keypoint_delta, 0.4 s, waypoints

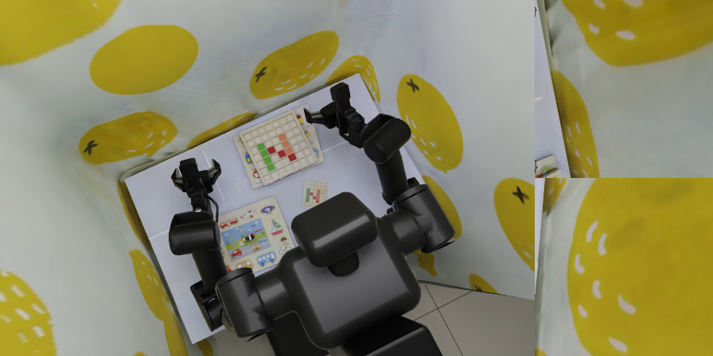R 159 1188 514, -48 55 68, 84 7 54, 107. L -229 1197 305, -22 59 78, 96 1 27, 107. Camera 1410, 0 98 21, 100 0 0

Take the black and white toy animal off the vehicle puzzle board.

R508537500493491489481530475 L532521453491506495505507495
